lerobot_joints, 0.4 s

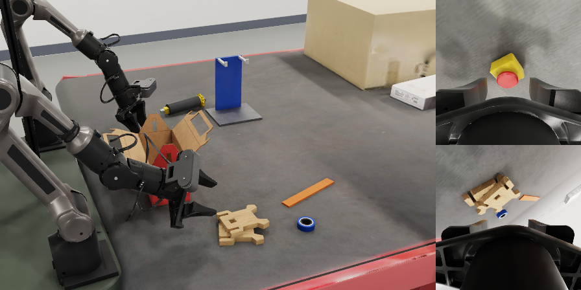R joints -1 68 -7 5 -24 34, 276 -316 98, 85 -1 -53, 35 77 54, 59. L joints -17 87 -35 -17 25 32, 264 190 43, 31 -21 -93, 58 82 1, 54. Camera -63 -1136 692, 35 81 -47, 92 -40 0
{"right_j1.pos": -1.4, "right_j2.pos": 67.5, "right_j3.pos": -7.1, "right_j4.pos": 5.0, "right_j5.pos": -23.7, "right_j6.pos": 34.0, "right_grip.pos": 69, "left_j1.pos": -17.2, "left_j2.pos": 87.1, "left_j3.pos": -35.0, "left_j4.pos": -16.9, "left_j5.pos": 25.2, "left_j6.pos": 31.7, "left_grip.pos": 63}

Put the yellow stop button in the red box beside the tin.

{"right_j1.pos": -1.4, "right_j2.pos": 67.5, "right_j3.pos": -7.1, "right_j4.pos": 5.0, "right_j5.pos": -23.7, "right_j6.pos": 34.0, "right_grip.pos": 70, "left_j1.pos": -17.3, "left_j2.pos": 87.8, "left_j3.pos": -33.8, "left_j4.pos": -18.1, "left_j5.pos": 23.5, "left_j6.pos": 33.1, "left_grip.pos": 62}
